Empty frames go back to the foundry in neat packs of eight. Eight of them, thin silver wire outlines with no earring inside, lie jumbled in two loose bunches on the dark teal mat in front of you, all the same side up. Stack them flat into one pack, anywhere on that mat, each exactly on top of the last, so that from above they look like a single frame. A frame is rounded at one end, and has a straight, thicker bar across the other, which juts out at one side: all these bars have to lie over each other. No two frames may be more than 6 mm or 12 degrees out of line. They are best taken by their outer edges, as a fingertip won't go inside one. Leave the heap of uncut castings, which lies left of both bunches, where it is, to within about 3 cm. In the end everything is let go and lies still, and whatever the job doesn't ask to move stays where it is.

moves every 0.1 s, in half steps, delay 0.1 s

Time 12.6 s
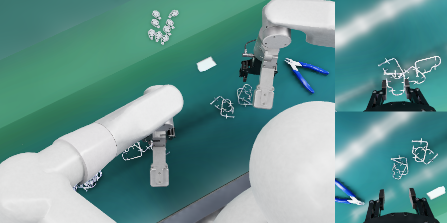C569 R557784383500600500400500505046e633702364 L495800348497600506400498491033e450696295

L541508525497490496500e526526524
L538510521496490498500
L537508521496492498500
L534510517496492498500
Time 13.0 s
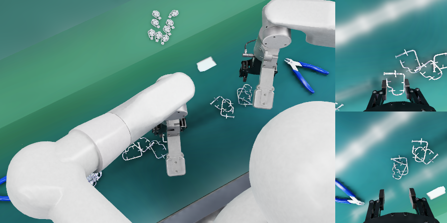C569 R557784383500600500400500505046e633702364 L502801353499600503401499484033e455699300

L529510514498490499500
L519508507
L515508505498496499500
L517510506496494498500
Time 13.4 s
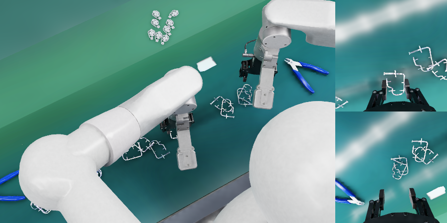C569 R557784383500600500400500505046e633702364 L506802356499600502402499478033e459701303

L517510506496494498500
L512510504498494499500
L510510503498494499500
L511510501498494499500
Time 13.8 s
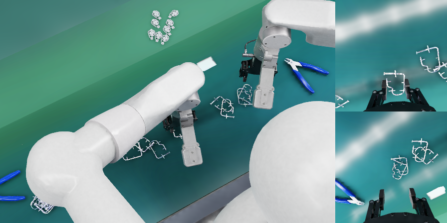C569 R557784383500600500400500505046e633702364 L508804357500600501403500474033e461703304

L510510503496494498500
L509512500496492498500
L505510498
L505508498
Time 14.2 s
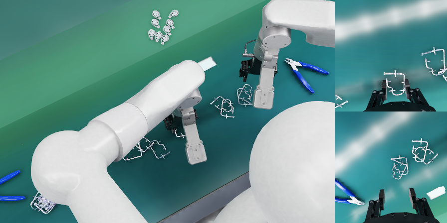C569 R557784383500600500400500505046e633702364 L508805357500600499405500469033e463704305

L504504497
L504504497
L504502497
L504502497
L503502499
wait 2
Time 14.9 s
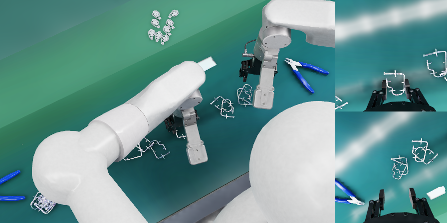C569 R557784383500600500400500505046e633702364 L509806357501600499405500469033e463705305

hold
hold
L500500500500500500514
L500498500500500500510
L500496500500500500507
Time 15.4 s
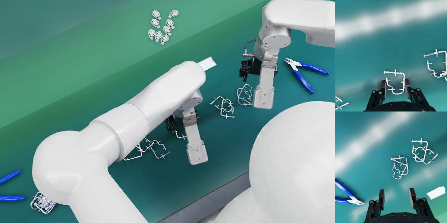C569 R557784383500600500400500505046e633702364 L509806357501600499405500469042e463704305

L500492500
L495484497500512500500
L488478496500524500500
L464478491502528501518
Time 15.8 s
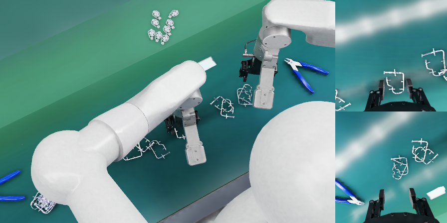C569 R557784383500600500400500505046e633702364 L508803356501600499402500481045e460702303

L448480483502528501518
L441486479500528500512
L447490480500528500500
L449496481500526500500
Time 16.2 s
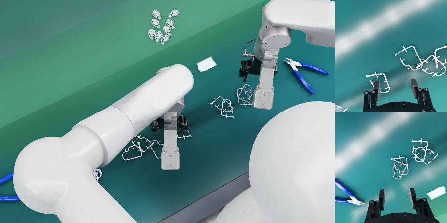C569 R557784383500600500400500505046e633702364 L497801352500600499400500502059e455699299

L453496483500526500500
L457498483502526501500
L461498485503528499500
L467500486501528498500
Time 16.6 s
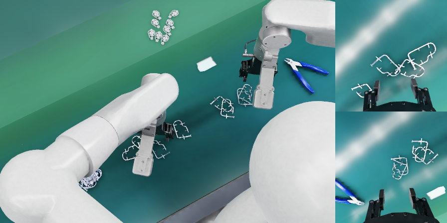C569 R557784383500600500400500505046e633702364 L490801349500600500402500521059e450699295

L471502486498526499500
L485500490498514499500e496478498
L486500493501514498500e499468502
L479498496502522501500
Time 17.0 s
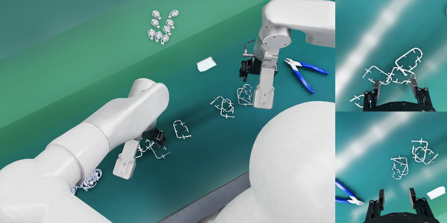C569 R557784383500600500400500505046e633702364 L486802347501600500407501536059e448698292

L481500493499516502500
L487500494500514500500
L489502495502518501500e507462508
L487502496500518500500e512452513
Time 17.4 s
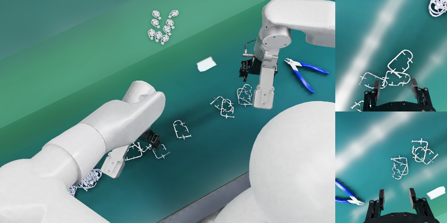C569 R557784383500600500400500505046e633702364 L484803346502600500412501547059e447695292

L482498500501524503500
L485500499501526503500
L495500497502522501500
L497500501502516501500
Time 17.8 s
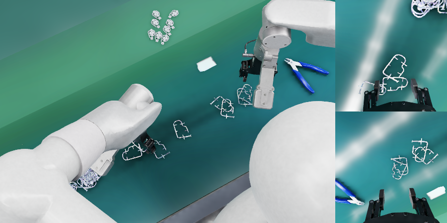C569 R557784383500600500400500505046e633702364 L481803345500600500421500562059e449689293

L497500501500508500500e508484506
Le506488505
L498496504
hold
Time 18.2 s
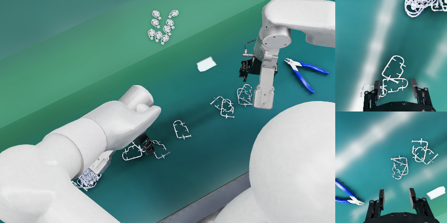C569 R557784383500600500400500505046e633702364 L481803345500600500424500564059e450688294

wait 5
L500510500
L500522500501498503500
L501522498
L504516496
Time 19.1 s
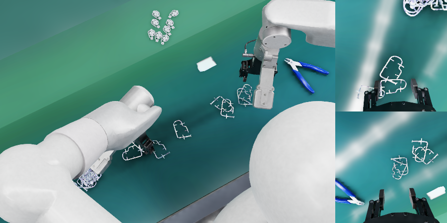C569 R557784383500600500400500505046e633702364 L481806346499600501423499564059e450689295

L501508498
L501506498
L501504498501500498483
L502504496499500497483
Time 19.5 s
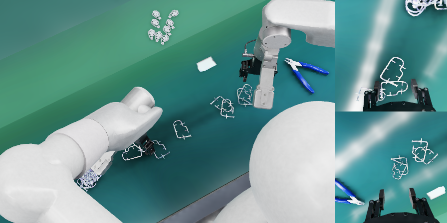C569 R557784383500600500400500505046e633702364 L481806346499600501423499564055e450690295

L500504496498500499488
L497504496499500502493
L499504497500500500493
L499504497500500500493
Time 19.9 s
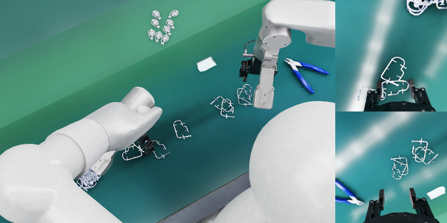C569 R557784383500600500400500505046e633702364 L481806346500600501423499563050e450690295

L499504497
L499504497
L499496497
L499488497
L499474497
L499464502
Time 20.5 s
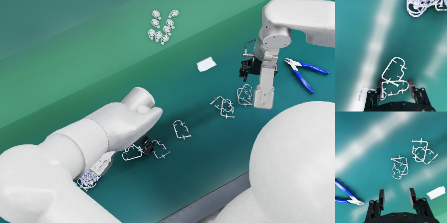C569 R557784383500600500400500505046e633702364 L481804345499600500423499564050e450689294

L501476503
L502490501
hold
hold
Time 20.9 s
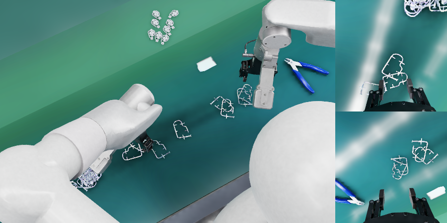C569 R557784383500600500400500505046e633702364 L481801345499600501423499564043e450687294

hold
L500500500
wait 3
L501502503499484502500
L503504504497466501500
L505508503496462500500
L504508502496462500500e512502513
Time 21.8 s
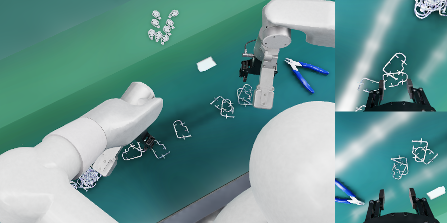C569 R557784383500600500400500505046e633702364 L481802346500600498410500544043e450689294

L504506502496462500500e516492517
L497502505497462505500
L497502505498470504500
L498500504499480502500
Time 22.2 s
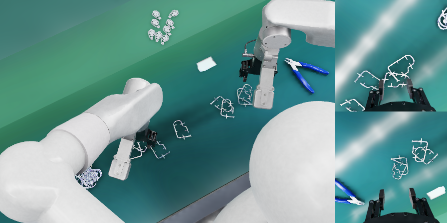C569 R557784383500600500400500505046e633702364 L482803346499600496402500522043e451689296

L497500501500442504500
L499500502499402506500
L494500499499386506500
L494500499501386507500e479530480
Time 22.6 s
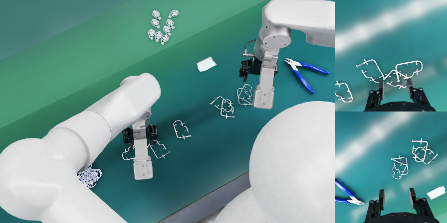C569 R557784383500600500400500505046e633702364 L482802347500600496407498463043e451689296

L495500497501390507500e472542475
L508504493499390502500
L504504496499438502500
L504504497500486500500
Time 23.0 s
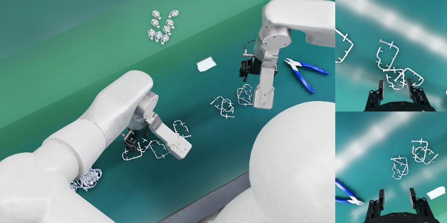C569 R557784383500600500400500505046e633702364 L481802347499600496452495412043e448694293

L502502496
hold
hold
hold
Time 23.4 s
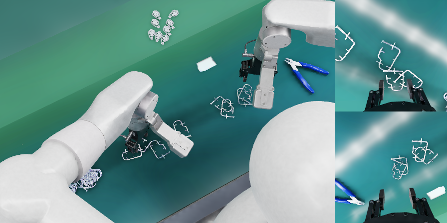C569 R557784383500600500400500505046e633702364 L481802346499600496452496412043e448695292

hold
L500512500
L500522500496500498500
L501520498
L502514496
L502508496
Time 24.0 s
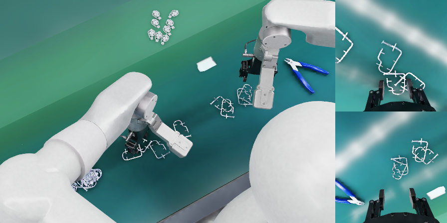C569 R557784383500600500400500505046e633702364 L481806346500600494452495412043e449696293

L501504498
L501504498500502500487
L501504498500502500487
L502504496499500502491e507492508
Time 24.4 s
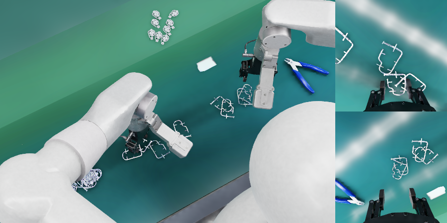C569 R557784383500600500400500505046e633702364 L481806347499600495452495413033e449696293

L501504498e507490508
L501496498
L501488498
L501474498
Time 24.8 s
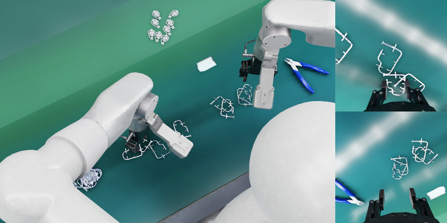C569 R557784383500600500400500505046e633702364 L482805346499600494452494413033e449694294

L498462504
L499472506
L498486504
L499494502
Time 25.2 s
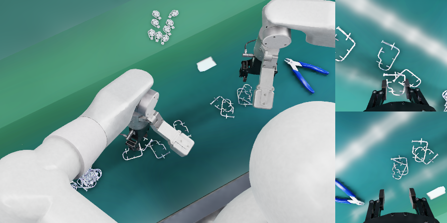C569 R557784383500600500400500505046e633702364 L482801346499600494452494413033e449692293

L499496502
L499496502
L499496502
L499496502
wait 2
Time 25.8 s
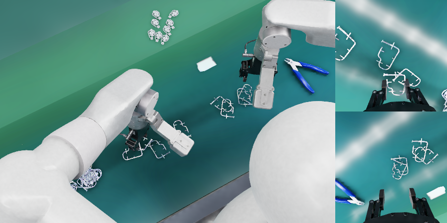C569 R557784383500600500400500505046e633702364 L482801346499600494452495413033e449692294

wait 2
L509498504501510498500
L519498507501520498500
L538496517503524499500
L551496523504524500500
L555498523504524500500
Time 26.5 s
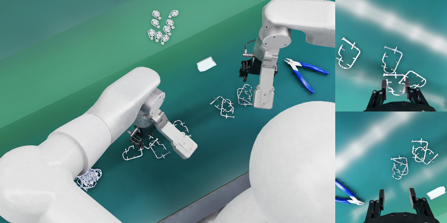C569 R557784383500600500400500505046e633702364 L489800349499600496438496422033e452692297

L552500521503524499500
L548504520503524499500
L547506517503524499500
L545508513503524499500
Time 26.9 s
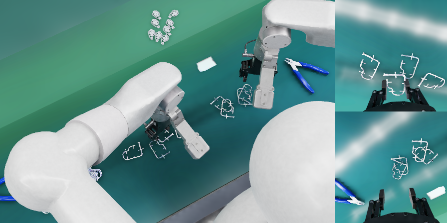C569 R557784383500600500400500505046e633702364 L499800353499600498425498433033e458692302

L540508513503524499500
L535510511502524501500
L530510511502524501500
L520508505502514501500
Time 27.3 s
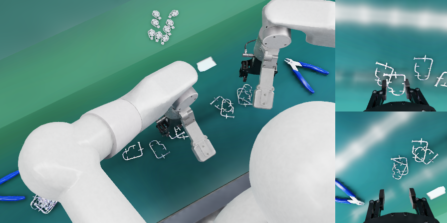C569 R557784383500600500400500505046e633702364 L505801355499600500416499446033e462693305

L516510504502514501500
L516512504502518501500e505520503
L514510503500514500500e502522501
L513510502499512497500
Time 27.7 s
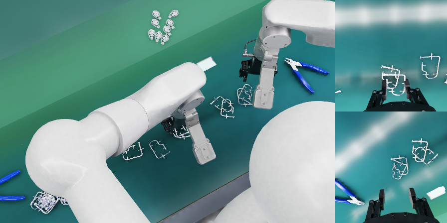C569 R557784383500600500400500505046e633702364 L508803356498600501411499454033e463695306

L508510502501514498500
L511510501502516501500
L507512499502520501500
L507514499502524501500e499520497
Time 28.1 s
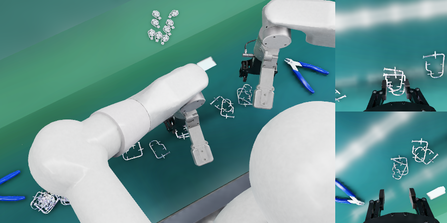C569 R557784383500600500400500505046e633702364 L509804357498600504406500467033e464697306

L504512497500514500500e496524496
L504508496
L500504500
hold
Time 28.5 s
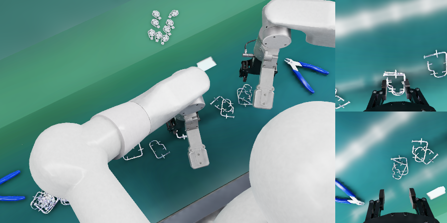C569 R557784383500600500400500505046e633702364 L509805357499600503405500470033e464699306

hold
hold
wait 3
L500500500500500500510
L500498500500500500510
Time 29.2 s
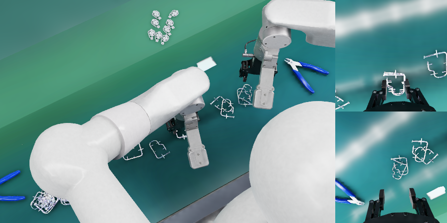C569 R557784383500600500400500505046e633702364 L509806357499600503405500470035e464699306

L500496500500500500508
L500492500
L497486496500496500500
L494480495500494500500e483500489
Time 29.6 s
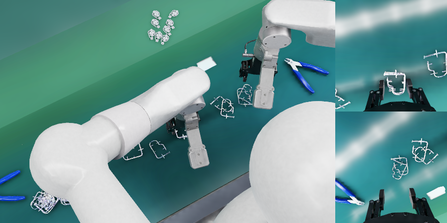C569 R557784383500600500400500505046e633702364 L510804356499600503405500469042e462699305

L480478486500492500500e472498479
L472482475498492499500
L465488471498492499500
L466492474500492500500
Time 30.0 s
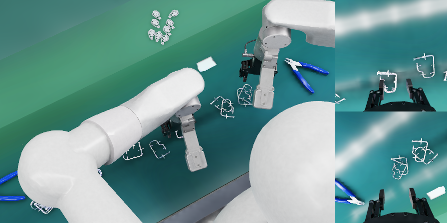C569 R557784383500600500400500505046e633702364 L504801352499600502407500464042e457697301

L469498473500492500500
L471500477500492500500
L472500479500492500500
L476500481500492500500
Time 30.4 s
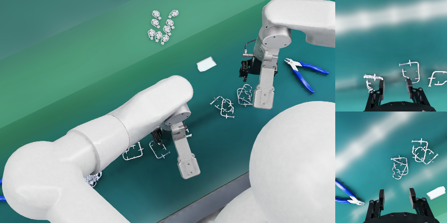C569 R557784383500600500400500505046e633702364 L499801347499600502409500459042e453696297

L483500489
L487502491498494499500
L487502491498494499500
L487502489e496488496
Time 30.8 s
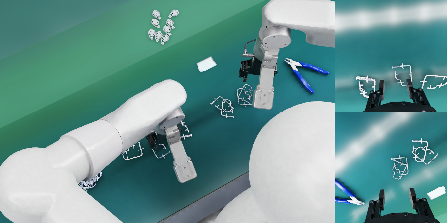C569 R557784383500600500400500505046e633702364 L497802345500600501410500456042e451696295

L489504490500494500500e497488496
L487502494499494502500
L490502493500494500500
L492502494500494500500
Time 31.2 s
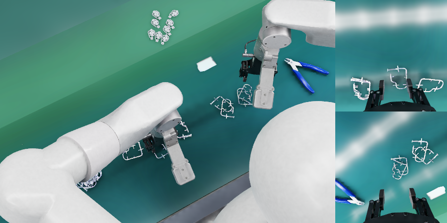C569 R557784383500600500400500505046e633702364 L495802344500600501412500453042e450695295

L492504494498492499500
L496504496498494499500
L495504497500494500500
L496504498
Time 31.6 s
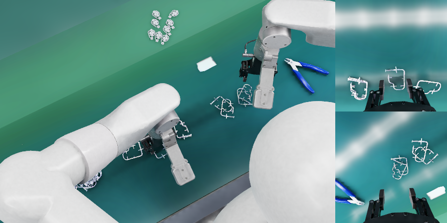C569 R557784383500600500400500505046e633702364 L494803343500600501413500450042e449695294

L497502496
hold
hold
L499512497
L499522497
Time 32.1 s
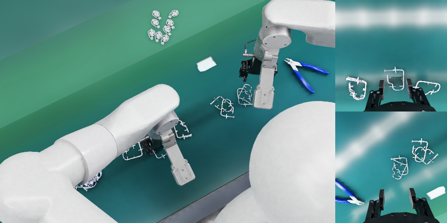C569 R557784383500600500400500505046e633702364 L494804343500600501414500449042e449696294

L499522497
L500514500
L499506502
L500504500
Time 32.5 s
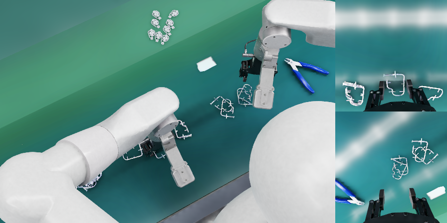C569 R557784383500600500400500505046e633702364 L494806343500600501414500449043e450697294

L500506500499500502486
L500506500499500502486
L498504499500500500490
L497504496
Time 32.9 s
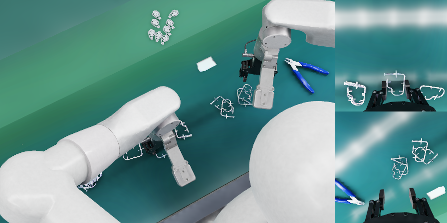C569 R557784383500600500400500505046e633702364 L495806343500600501414500449033e450697294

L497504496
L497504496
L497504496499500502506
L497504496
L497496496
L497488496
L496474498
L498462504
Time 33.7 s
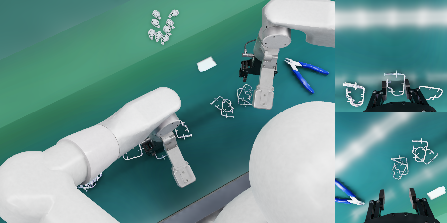C569 R557784383500600500400500505046e633702364 L494805342499600500414499449033e450696294

L500472504
L500488504
L501496503
L501496503
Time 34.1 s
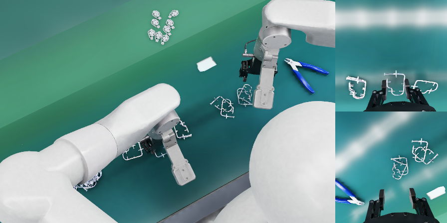C569 R557784383500600500400500505046e633702364 L494801343499600500414499449033e449694294

L501496503
L501496503
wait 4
L506498505500502500500
L513496511500504500500
L524494523501506498500
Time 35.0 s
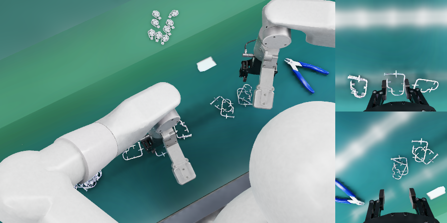C569 R557784383500600500400500505046e633702364 L495801344499600500413499450033e450694295

L532494530500508500500
L536498531500508500500
L536502527500508500500
L530504524500506500500
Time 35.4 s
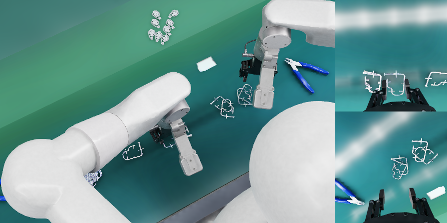C569 R557784383500600500400500505046e633702364 L502800350499600501410500455033e456695300

L529504523500506500500
L526506520500506500500
L525508517500506500500
L515508510
